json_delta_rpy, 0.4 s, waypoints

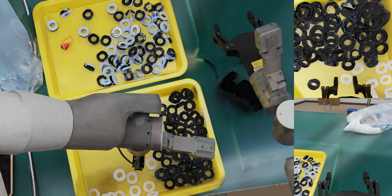R 465 -245 141, 95 11 -28, 12 -99 3, 70. L 263 10 17, 1 0 -100, -96 29 -1, 33. Camera 122 27 1098, 23 -5 -97, -22 -97 0

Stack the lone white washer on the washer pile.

{"left": {"position": {"x": -2.9, "y": -0.9, "z": -5.8}, "rotation": {"roll": -0.1, "pitch": 0.5, "yaw": 0.4}, "grip": 0.25}}
